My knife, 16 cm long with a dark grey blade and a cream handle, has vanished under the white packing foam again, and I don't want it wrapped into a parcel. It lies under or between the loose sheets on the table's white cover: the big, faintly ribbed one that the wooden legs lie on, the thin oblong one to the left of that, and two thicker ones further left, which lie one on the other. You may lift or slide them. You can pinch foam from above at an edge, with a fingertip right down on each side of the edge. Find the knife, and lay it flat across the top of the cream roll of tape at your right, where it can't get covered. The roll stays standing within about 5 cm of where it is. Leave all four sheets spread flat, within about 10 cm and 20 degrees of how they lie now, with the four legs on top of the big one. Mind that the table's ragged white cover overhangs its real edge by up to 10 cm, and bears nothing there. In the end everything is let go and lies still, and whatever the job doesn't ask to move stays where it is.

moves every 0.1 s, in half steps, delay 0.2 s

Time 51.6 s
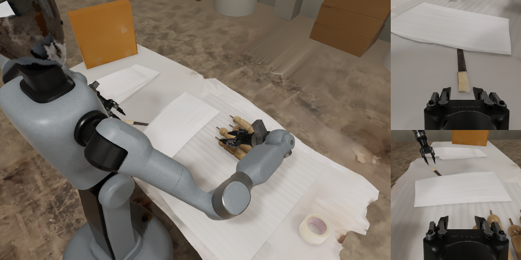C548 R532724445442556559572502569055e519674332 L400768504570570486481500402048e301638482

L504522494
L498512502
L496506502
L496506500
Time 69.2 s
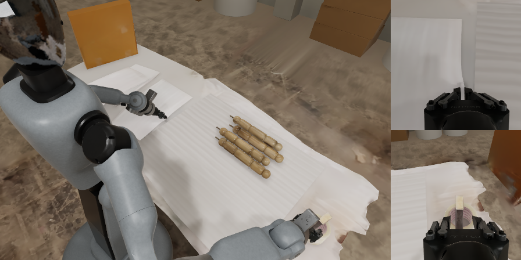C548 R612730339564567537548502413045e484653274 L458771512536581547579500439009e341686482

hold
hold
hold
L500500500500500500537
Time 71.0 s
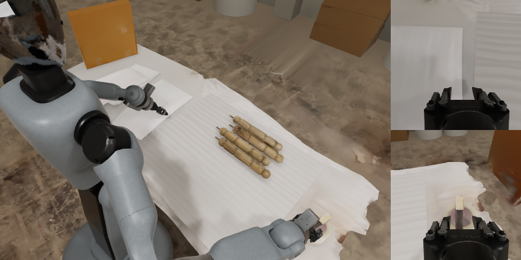C548 R612730339564567537548502413045e484653274 L456760511536580548580500440045e339684483

L488468473
L491486487
L496498494e499490508
L496504498e501492508
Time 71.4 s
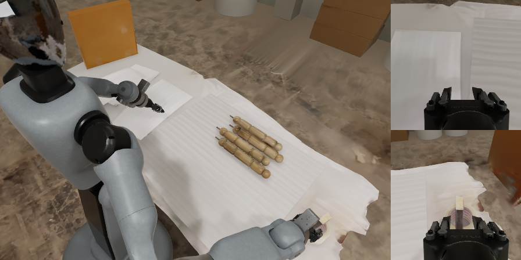C548 R612730339564567537548502413045e484653274 L453750505537580548580499439045e335681484

hold
hold
hold
hold
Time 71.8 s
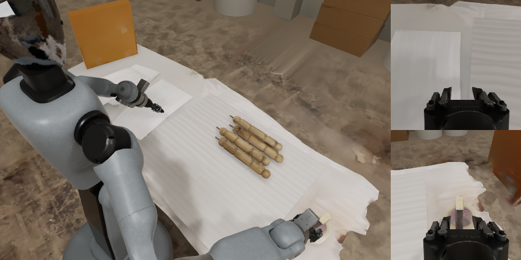C548 R612730339564567537548502413045e484653274 L453750505537580548580499440045e335680485

hold
hold
hold
hold
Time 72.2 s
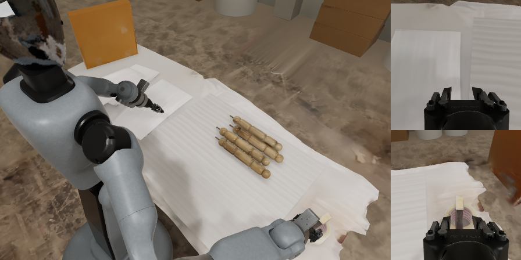C548 R612730339564567537548502413045e484653274 L453751505537580547580499439045e335680485

hold
hold
hold
hold
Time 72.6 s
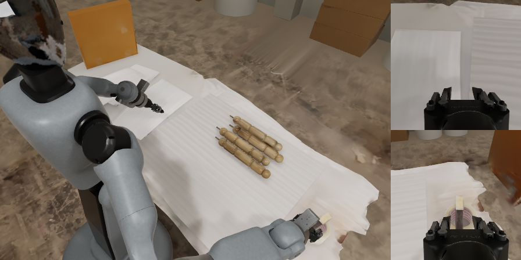C548 R612730339564567537548502413045e484653274 L453751505537580547580499439045e335680485

hold
hold
hold
hold
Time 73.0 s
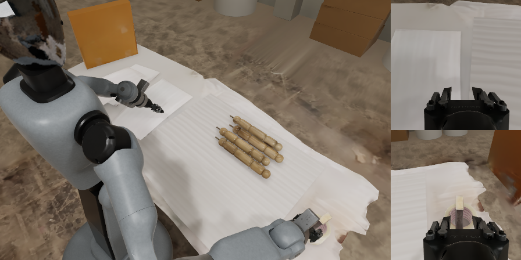C548 R612730339564567537548502413045e484653274 L453751505537580547580499439045e335680485

done
